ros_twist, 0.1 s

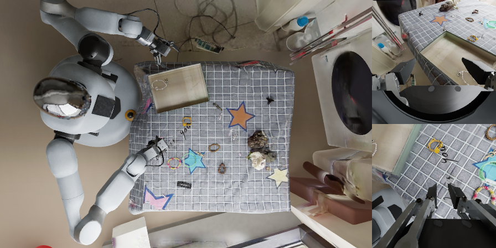R 383 -66 78, 32 43 -85, 80 -60 -1, 26. L 295 335 156, 79 -20 -59, -25 -97 -1, 98. Camera 365 46 1979, 5 1 -100, 94 33 5

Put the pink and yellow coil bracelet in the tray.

right_twist: {linear: {x: 0.098, y: -0.265, z: -0.038}, angular: {x: 0.01, y: 0.00, z: 0.03}}
right_gripper: {position: 0.026}
left_twist: {linear: {x: 0.000, y: 0.000, z: 0.000}, angular: {x: 0.00, y: 0.00, z: 0.00}}
left_gripper: {position: 0.098}
